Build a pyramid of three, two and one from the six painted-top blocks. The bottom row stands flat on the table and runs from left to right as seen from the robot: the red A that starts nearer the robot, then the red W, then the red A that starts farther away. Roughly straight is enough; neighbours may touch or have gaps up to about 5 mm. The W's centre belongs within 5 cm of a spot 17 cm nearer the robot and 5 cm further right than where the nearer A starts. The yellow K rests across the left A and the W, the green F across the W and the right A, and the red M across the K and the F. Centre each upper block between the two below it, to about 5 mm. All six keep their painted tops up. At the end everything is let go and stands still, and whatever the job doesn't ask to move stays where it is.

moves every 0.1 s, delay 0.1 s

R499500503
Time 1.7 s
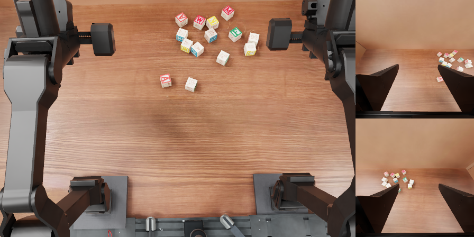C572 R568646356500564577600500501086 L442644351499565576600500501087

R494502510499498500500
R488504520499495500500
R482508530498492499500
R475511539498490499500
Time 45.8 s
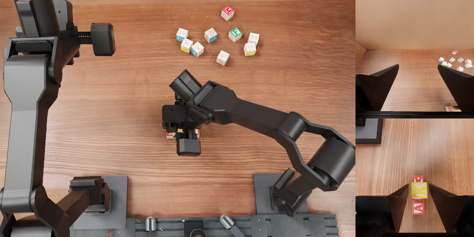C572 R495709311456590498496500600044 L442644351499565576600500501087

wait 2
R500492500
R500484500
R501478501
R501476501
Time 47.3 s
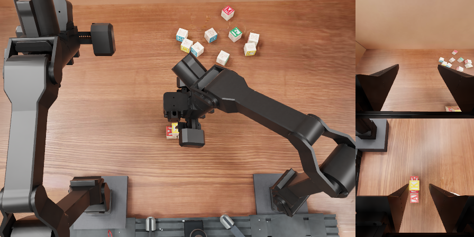C572 R497695314456590498496500600044 L442644351499565576600500501087

R508499552500517500500
R517500575500524499500
R530504592500528499500
R545508601500531499500
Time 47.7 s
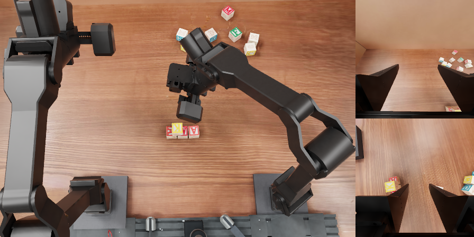C572 R501696337458590509521500598044 L442644351499565576600500501087

R561512602500533499500
R573516595500533499500
R578518581500530500500
R575518564500526500500
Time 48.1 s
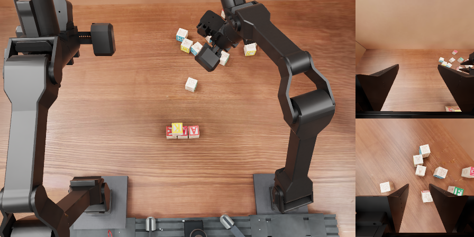C572 R525702377467591526561500579044 L442644351499565576600500501087

R563516546500520500500
R539510526500513500500
R515504510500505500500
R503500502
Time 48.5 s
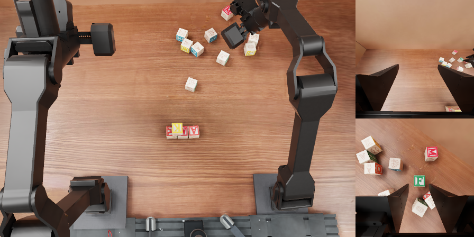C572 R546708393475591532579500561044 L442644351499565576600500501087

hold
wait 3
R499503501
R498505503
R497509505
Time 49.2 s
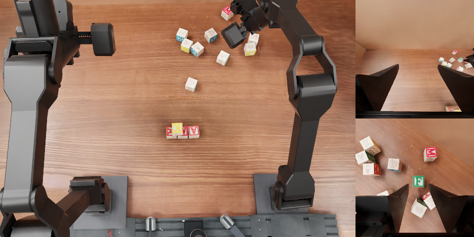C572 R546708393475591533579500561044 L442644351499565576600500501087

R496513505
R497510505
R497511505
R497512505
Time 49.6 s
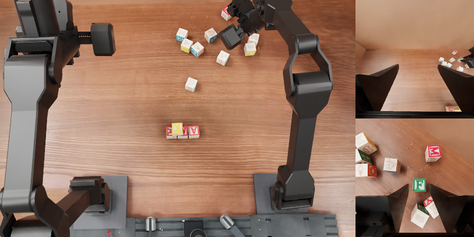C572 R545712395475591532579500562044 L442644351499565576600500501087

R497509504
R498507503
R499504503
R499503502500501500495
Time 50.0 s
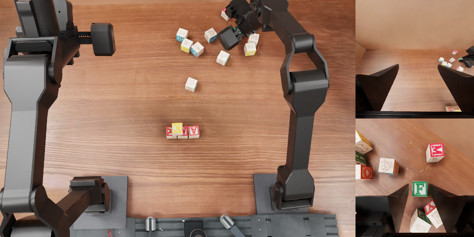C572 R544716396475591532579500562044 L442644351499565576600500501087

R499502501500501500495
R500500500500500500492
R500500500500500500492
R500500500500500500492
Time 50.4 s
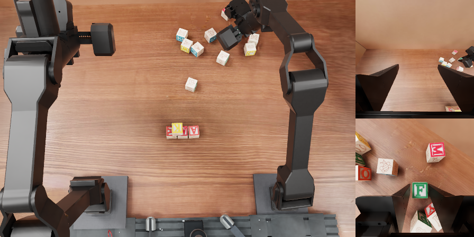C572 R544717397475591533579500561037 L442644351499565576600500501087

R500499501501500500492
R500500500500500500495
R500500500500500500495
R500492500500500500506
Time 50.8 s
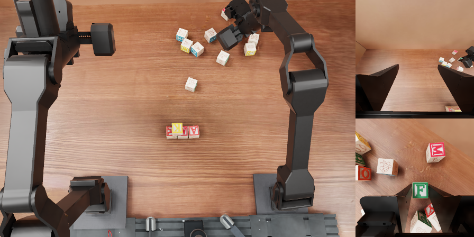C572 R544717397475591533579500561030 L442644351499565576600500501087

R500485500
R499477499
R499475498
R497475494
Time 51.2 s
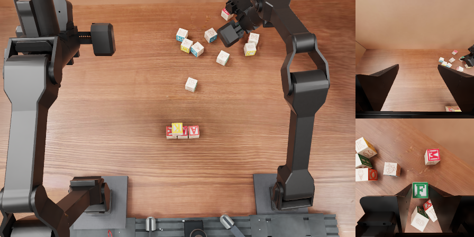C572 R543711396475591532579500561030 L442644351499565576600500501087

R495476490
R497485492
R499496496
hold
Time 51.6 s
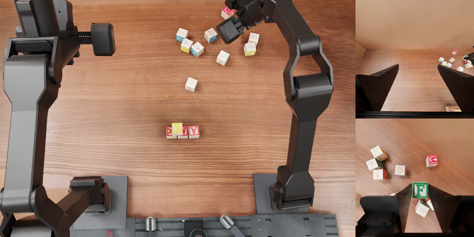C572 R542703394475591533579500561030 L442644351499565576600500501087

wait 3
R496498498500499500500
R485496489500495500500
R469494475500489500500
R456491460500484500500
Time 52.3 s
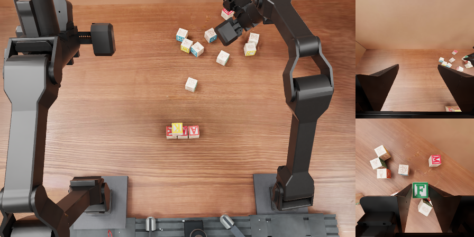C572 R539702391474591531577500564030 L442644351499565576600500501087

R449489447500480499500
R446490436499477499500
R448492427500474500500
R454494419500473500500
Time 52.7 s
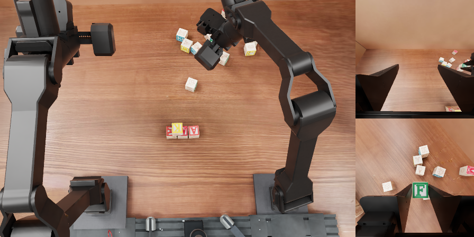C572 R519698368466591522555500583030 L442644351499565576600500501087

R463497415500473500500
R472500416500474500500
R481504420500475500500
R489505429500478500500
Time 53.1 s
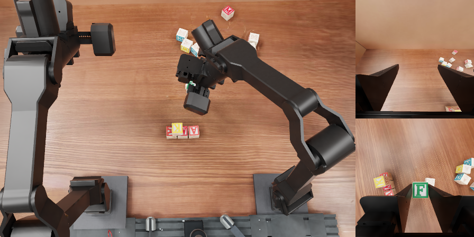C572 R506696338460591510525500597030 L442644351499565576600500501087

R495506441500482500500
R499506456500486501500
R500504474500491501500
R500501490500497500500
